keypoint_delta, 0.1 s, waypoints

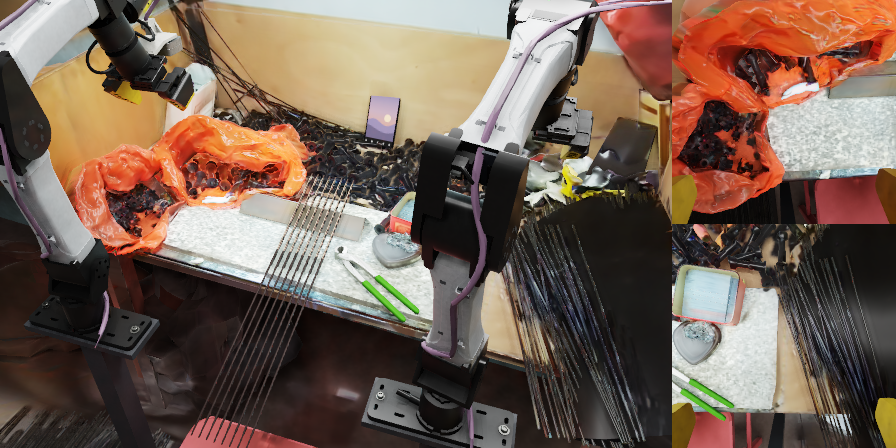R 277 424 726, 15 88 45, 95 0 -32, 94. L -318 459 945, 20 91 35, 93 -5 -37, 94. Camera 727, 0 62 79, 100 0 0

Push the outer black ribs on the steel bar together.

L663614469513496445515528439
